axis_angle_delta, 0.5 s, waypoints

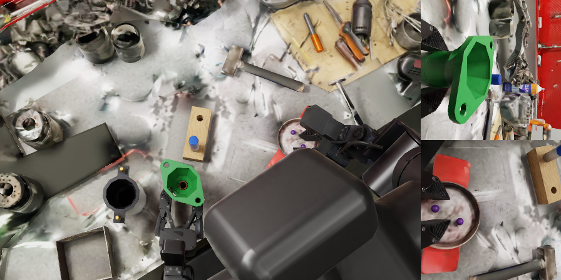R 205 -239 64, 36 23 -90, 55 -83 1, 29. L 258 54 52, 81 -53 -27, -55 -84 1, 50. Camera 99 71 1203, 19 -11 -98, -49 -87 0

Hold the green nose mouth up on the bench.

right position: -0.3 0.0 -0.3; rotation: 0.15 0.92 -0.35 0.7; gripper: 2.8
left position: 0.2 -0.2 -0.4; rotation: -0.34 -0.93 0.14 0.4; gripper: 0.7
